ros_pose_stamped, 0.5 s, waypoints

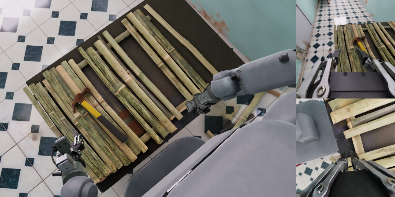R 193 -251 37, 6 25 -97, 98 -17 1, 12. L 416 220 182, 75 -11 -65, -15 -99 0, 50. Camera 140 43 1157, 19 -15 -97, -62 -78 0
right_pose: {position: {x: 0.1933, y: -0.2512, z: 0.0367}, orientation: {x: -0.759, y: -0.638, z: -0.103, w: 0.079}}
right_gripper: {position: 0.0124}
left_pose: {position: {x: 0.4159, y: 0.2196, z: 0.1820}, orientation: {x: 0.905, y: -0.067, z: 0.419, w: 0.031}}
left_gripper: {position: 0.0498}

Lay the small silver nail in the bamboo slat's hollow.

right_pose: {position: {x: 0.1861, y: -0.2477, z: 0.0082}, orientation: {x: -0.759, y: -0.638, z: -0.102, w: 0.081}}
right_gripper: {position: 0.0119}
left_gripper: {position: 0.0504}
